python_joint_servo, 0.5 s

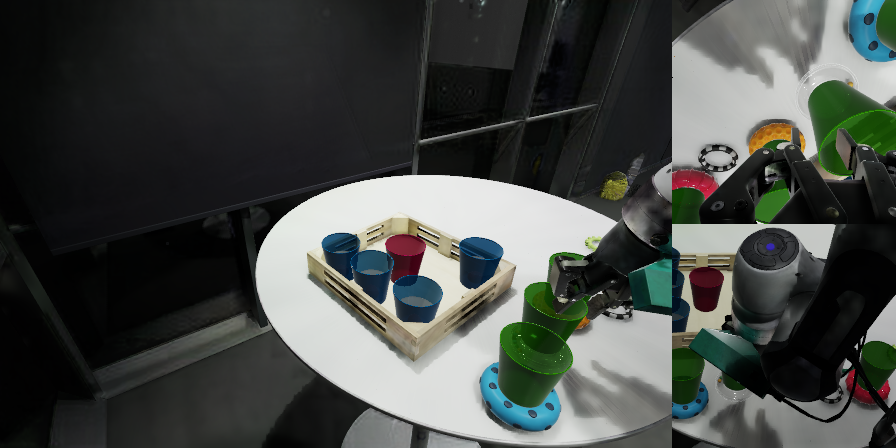R joints -3 4 8 -156 -60 172 105, 433 90 89, 31 -6 -95, 61 77 15, 40. Camera 286 563 448, 76 -42 -49, -51 -86 -4
arm.servo_j([-0.046, 0.065, 0.137, -2.727, -1.048, 3.002, 1.826])
arm.gripper.move(0.040)

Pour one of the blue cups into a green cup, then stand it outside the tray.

arm.servo_j([-0.047, 0.057, 0.138, -2.733, -1.046, 3.000, 1.819])
